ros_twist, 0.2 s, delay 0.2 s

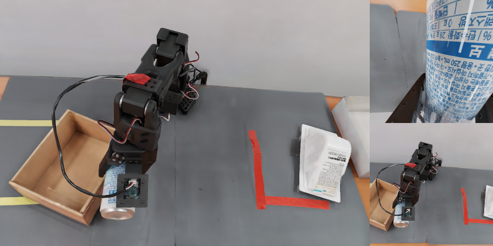R 227 -83 110, 22 -7 -97, 5 -100 8, 52. Camera 427 -35 570, -55 9 -83, 2 100 10

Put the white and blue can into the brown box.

twist: {linear: {x: -0.056, y: -0.125, z: 0.000}, angular: {x: -0.01, y: 0.03, z: -0.42}}
gripper: {position: 0.011}
